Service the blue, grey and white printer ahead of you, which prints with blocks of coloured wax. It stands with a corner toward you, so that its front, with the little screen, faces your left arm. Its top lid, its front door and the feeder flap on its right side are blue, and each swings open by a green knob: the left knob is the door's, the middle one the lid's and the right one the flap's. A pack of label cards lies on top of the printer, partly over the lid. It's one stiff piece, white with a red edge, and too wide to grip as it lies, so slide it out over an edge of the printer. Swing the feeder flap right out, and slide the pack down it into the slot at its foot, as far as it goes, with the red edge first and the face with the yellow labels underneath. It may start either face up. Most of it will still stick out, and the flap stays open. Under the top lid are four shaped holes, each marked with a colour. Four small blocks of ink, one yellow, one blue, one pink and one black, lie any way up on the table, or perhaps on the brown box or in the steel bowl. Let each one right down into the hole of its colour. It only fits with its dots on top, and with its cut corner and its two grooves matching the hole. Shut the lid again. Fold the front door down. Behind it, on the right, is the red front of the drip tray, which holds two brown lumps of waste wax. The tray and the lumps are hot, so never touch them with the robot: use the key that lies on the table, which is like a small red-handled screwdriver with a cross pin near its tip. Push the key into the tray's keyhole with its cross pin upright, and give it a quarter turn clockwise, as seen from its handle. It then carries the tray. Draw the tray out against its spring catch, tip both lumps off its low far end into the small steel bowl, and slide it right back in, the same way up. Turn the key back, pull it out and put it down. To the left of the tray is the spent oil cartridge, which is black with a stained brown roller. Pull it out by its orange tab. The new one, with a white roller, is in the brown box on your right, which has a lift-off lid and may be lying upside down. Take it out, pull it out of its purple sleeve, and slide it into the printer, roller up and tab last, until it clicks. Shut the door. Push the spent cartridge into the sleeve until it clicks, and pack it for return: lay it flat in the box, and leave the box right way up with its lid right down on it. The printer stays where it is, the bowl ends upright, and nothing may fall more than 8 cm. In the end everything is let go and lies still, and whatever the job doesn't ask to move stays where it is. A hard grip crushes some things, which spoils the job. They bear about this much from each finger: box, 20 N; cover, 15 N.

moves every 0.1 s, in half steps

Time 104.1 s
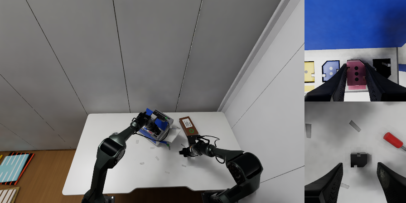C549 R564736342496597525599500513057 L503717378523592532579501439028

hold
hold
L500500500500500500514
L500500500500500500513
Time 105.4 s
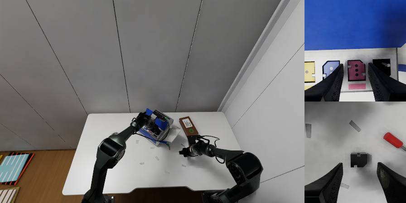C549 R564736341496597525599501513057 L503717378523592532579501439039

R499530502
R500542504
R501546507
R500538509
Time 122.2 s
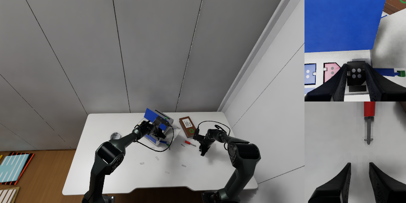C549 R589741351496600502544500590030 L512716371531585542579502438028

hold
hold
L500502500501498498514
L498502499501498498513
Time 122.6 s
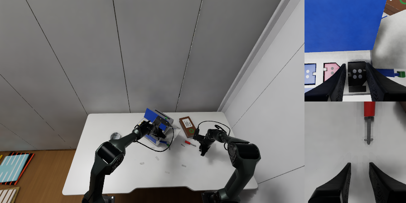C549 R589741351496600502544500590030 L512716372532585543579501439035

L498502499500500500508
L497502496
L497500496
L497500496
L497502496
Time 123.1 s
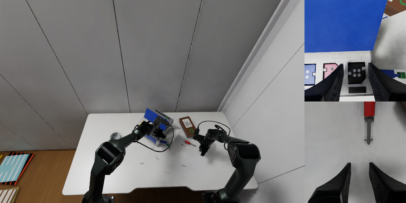C549 R589741351496600502544500590030 L512716372532585543579501439039

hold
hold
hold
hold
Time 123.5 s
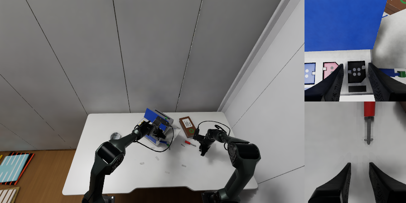C549 R589741351496600502544500590030 L512716371531585542579501439039

hold
R482494518500496500500 L507470508504500497496
R464490534501494503500 L515442516504500495500
R447492550503494504500 L524406525511500490500
R437502554500492504500 L530382530517500488500
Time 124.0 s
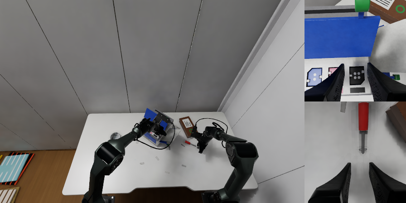C549 R584740357495600504541499591030 L514707374533583545579502439036

R444508542500496504500 L536388535519500484500
R455508529498496504500 L540402537521500484500
R473506516 L535432532519500484500
R485506508 L533454529516498485500
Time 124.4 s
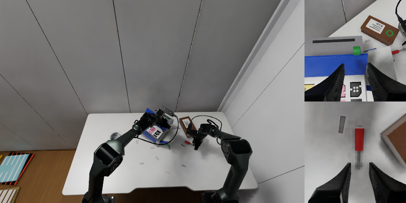C549 R578740361493600504538499593030 L520693379540575553579502438036

R491504505 L524474520510498489500
R492504503 L514488513505498494500
R492504503 L507496508
R494504504 L505498507
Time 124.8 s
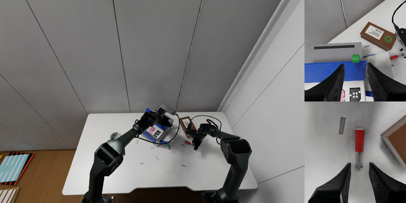C549 R577740361493600504538499592030 L521690381541573555579502439036

R496504503 L505498507
R497502501 L506498505
L505500504
L503498504
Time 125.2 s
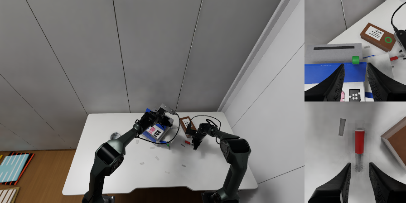C549 R577741361493600503538500592030 L522691381542572555579501439036

L503498504
hold
hold
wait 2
L504508506
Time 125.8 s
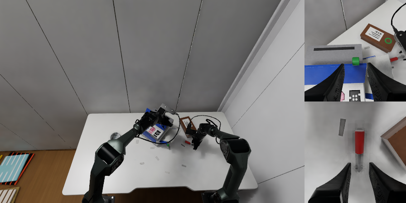C549 R577741361493600503538500592030 L522690382542572556579501439036

L510516511
L514524518
L516528519
L513522515
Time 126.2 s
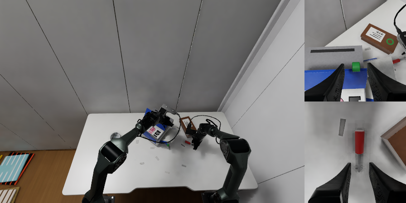C549 R577741361493600503538500592030 L524694384542572556579501439036

L509516513
L505508507501500498489
L503502504501500498489
L502500501501500498495
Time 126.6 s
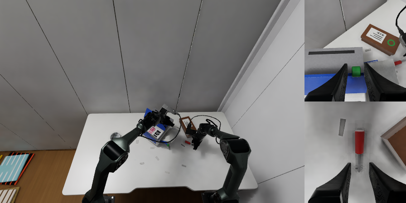C549 R577741361493600503538500592030 L525696386542571556579501439026

hold
hold
hold
L498504499497500501494
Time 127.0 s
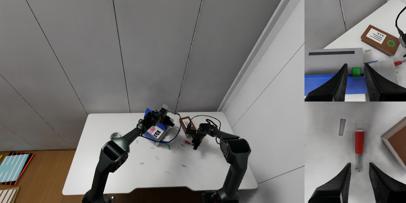C549 R577741361493600503538500592030 L525696386542571556579501439025

L498502499497500501494
hold
hold
hold
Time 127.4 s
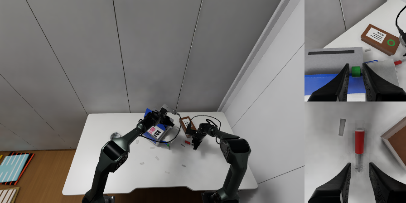C549 R577741361493600503538500592030 L525696386542571556579501439021

hold
L498500499500500500486
L498500499500500500486
L500500500500500500494
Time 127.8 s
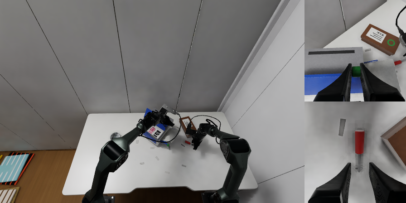C549 R577741361493600503538500592030 L525696386542572556579501439013

L500500500500500500494
L500500500500500500494
L492498489496500503490
L484494479492500507490
L474492466485500513490
L466492455481500516490
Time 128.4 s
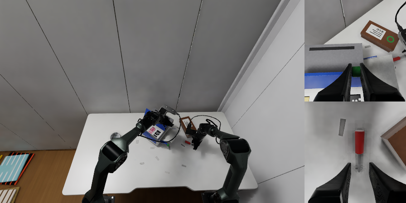C549 R577741361493600503538500592030 L523695383540575553579501439013

L462496451479500516490
L460500450478500518490
L460506450481500517490
L462512451481500516490
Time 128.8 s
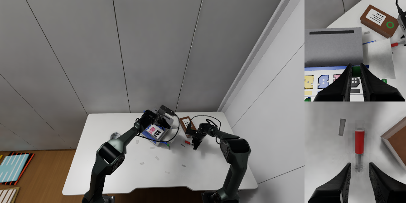C549 R577741361493600503538500592030 L517695376533584544579501439013

L463518451489500510490
L463522453493500505490
L465528457
L470530461
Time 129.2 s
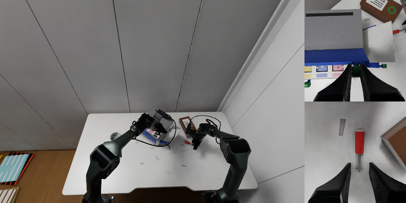C549 R577741361493600503538500592030 L511698368530587540579501439013

L473534467
L476536471
L479538474
L480540477
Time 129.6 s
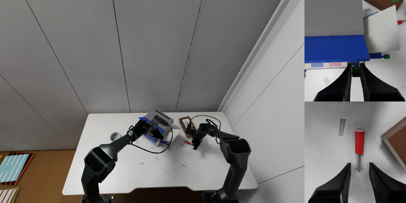C549 R577741361493600503538500592030 L507705362529587539579501439013

L484544481
L487544485
L490546489
L493548492
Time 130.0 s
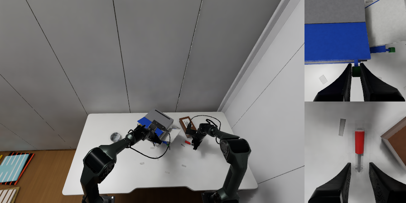C549 R577741361493600503538500592030 L505713359530587540579501439013

L495546496
L496548498
L499542502
L501532503
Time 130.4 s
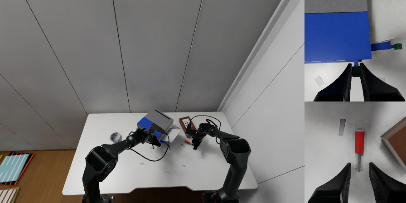C549 R577741361493600503538500592030 L504719359530587540579501439013

L501520503
L499510502
L499504502
hold
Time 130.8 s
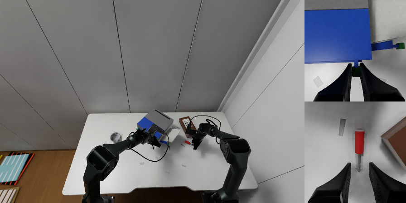C549 R577741361493600503538500592030 L504721359530587540579501439013

hold
hold
hold
hold
hold
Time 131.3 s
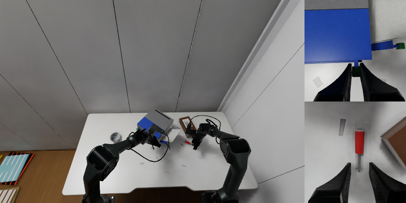C549 R577741361493600503538500592030 L504721359530586540579501439013

hold
L500502500500500500514
L500502500500500500509
L500502500500500500516
L499502497499500502510
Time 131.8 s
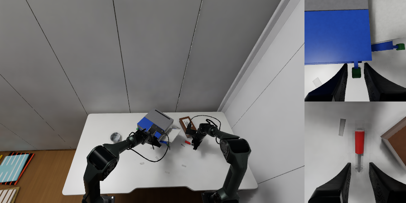C549 R577741361493600503538500592030 L504721359531586540579500439028

L491480487499500502505
L482458478
L464452492501500498500
L452458512502502492500
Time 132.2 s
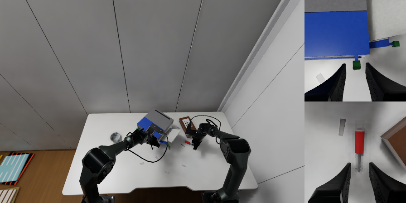C549 R577741361493600503538500592030 L501716358532586541579500439031

L428480534504504491500
L410496544505502489500
L400502552511500492500
L395504556515498492500
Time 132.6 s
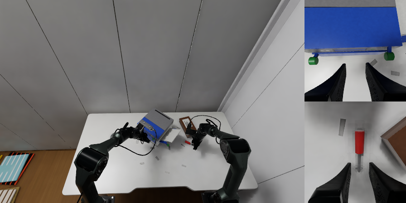C549 R577741361493600503538500592030 L486717365536583543579497439031

L409506561516500494500
L424510561518500495500
L452514550512502497500
L469514541510502498500
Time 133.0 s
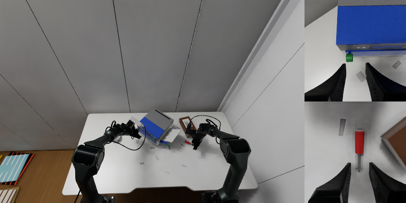C549 R577741361493600503538500592030 L473719375537578550580500440031

L488506525505502498500
L499496515
L505492507
L505492504
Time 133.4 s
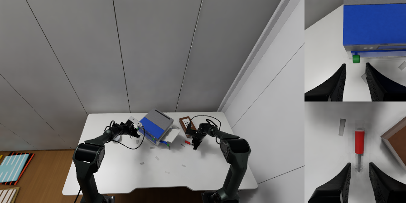C549 R577741361493600503538500592030 L472720377538577551580501439031

L505492503
L505492503
L505494503
L504496502
L503498499
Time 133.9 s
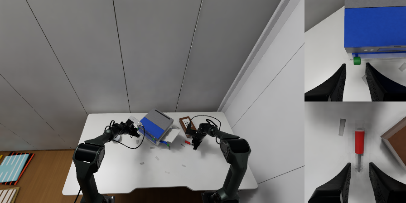C549 R577741361493600503538500592030 L472719378538577552580502439031

L503498499
hold
L506508505
L513518511
L518526513499502497500
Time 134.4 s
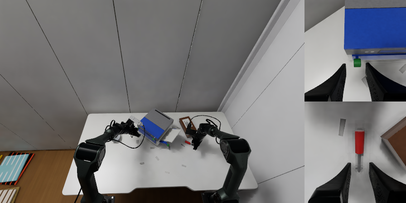C549 R577741361493600503538500592030 L473721379538577551580500440031

L520528514
L516524512
L515518511
L510510507502500501494
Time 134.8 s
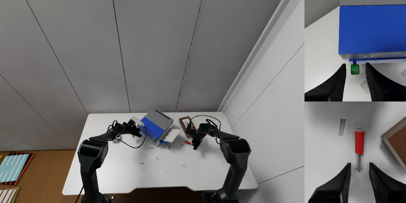C549 R577741361493600503538500592030 L475724380540577550579499439030

L505504504502500501494
hold
hold
hold
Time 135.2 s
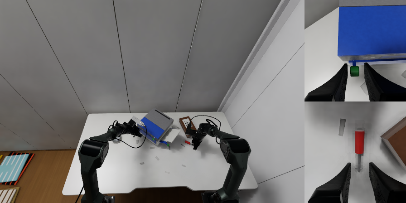C549 R577741361493600503538500592030 L476725381540576551579499438026

hold
L500502500500500500494
L502502501500500500494
hold
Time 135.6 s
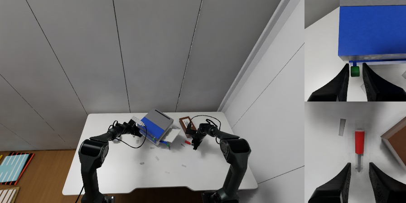C549 R577741361493600503538500592030 L476725381540576551579499439021

hold
hold
hold
L500500500500500500486
L500500500500500500486
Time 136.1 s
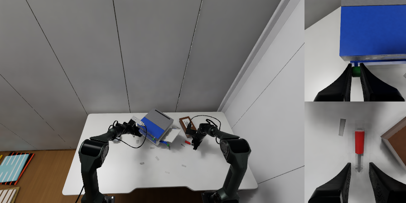C549 R577741361493600503538500592030 L475725381539576551579500439013

L502500496500500500494
L502500496500500500494
L501500498500500500494
L494504488497500501490
L487508481495500502490
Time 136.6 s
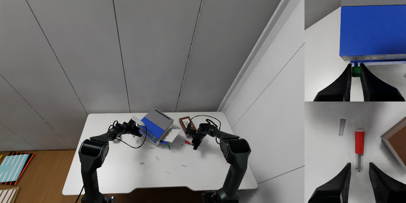C549 R577741361493600503538500592030 L475725381539576551579500439013

L479518470493500505490
L472526460490500506490
L471536459489500508490
L472542462489500508490
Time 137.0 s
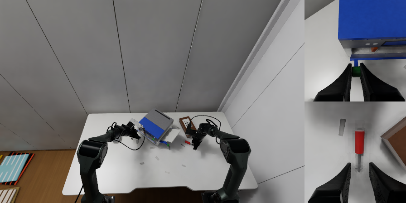C549 R577741361493600503538500592030 L472728377537579549579500439013

L476548466489500508490
L479554470489500508490
L484558477489500508490
L488562483489500508490
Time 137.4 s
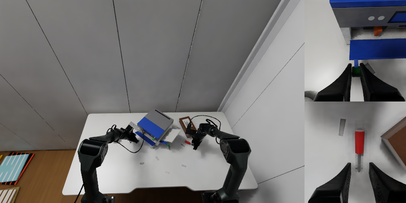C549 R577741361493600503538500592030 L468736373533583544579501439013

L495554491490500506490
L501546498493500505490
L502534501494500504490
L504524502
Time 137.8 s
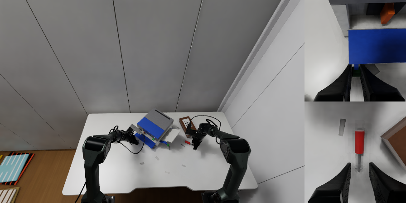C549 R577741361493600503538500592030 L468743372531586541579501439013

L502514501
L502506501
hold
hold
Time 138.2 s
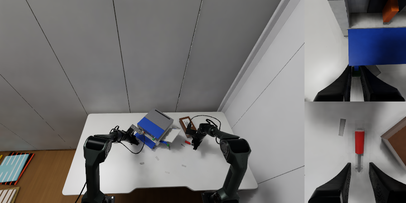C549 R577741361493600503538500592030 L468744372530586541579501439013

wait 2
R497506501
R497512501
R496516500
R496518500
R496518503
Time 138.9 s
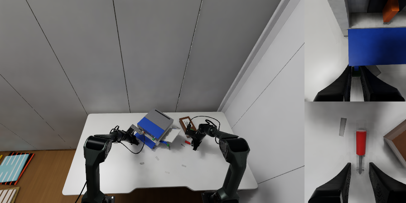C549 R576743361493600502538501592030 L468744372530586540579501439013

R497520501
R497518501
R496520498
R497520496
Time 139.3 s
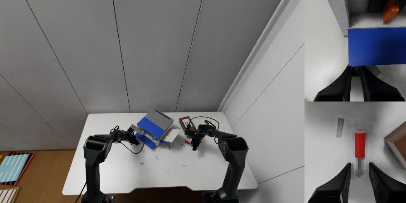C549 R576745362493600502538500592030 L468744372530586540579501439013

R497520496
R499518497
R499518497
R499514497
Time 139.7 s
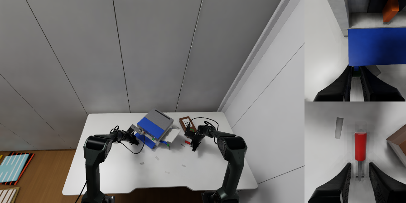C549 R576747362493600502539501592030 L468744372530586540579501439013

R499510497
R499506497
R499506497
R500500500
hold
R500498500
R501496498
R501496498
R501496498
R501496498500500500470
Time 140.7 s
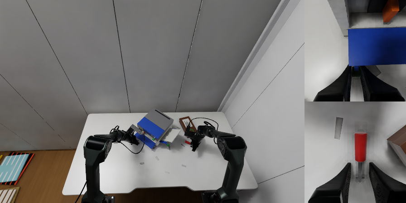C549 R576748362493600502539501592022 L468744372530586540579501439013

R501496498500500500470
R503496499500500500485
R503496499500500500495
R500496500500500500495
R500496500500500500495
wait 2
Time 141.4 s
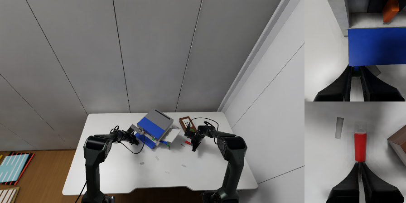C549 R576748362493600502539500592005 L468744372530586540579501439013

hold
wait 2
R500480500 L501500498499500502514
R500460500 L501500498499500502509
R487464498515482496495 L500500500499500502516
